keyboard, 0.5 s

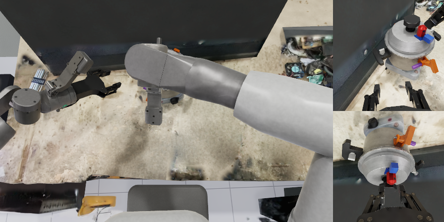R -16 610 350, 3 88 48, -100 1 6, 27. L -173 666 349, 66 50 56, 65 0 -76, 50. Camera 849, 0 94 34, 100 0 0

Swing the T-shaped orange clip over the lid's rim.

R> a2 f5 s13 i1 j1 L> x1
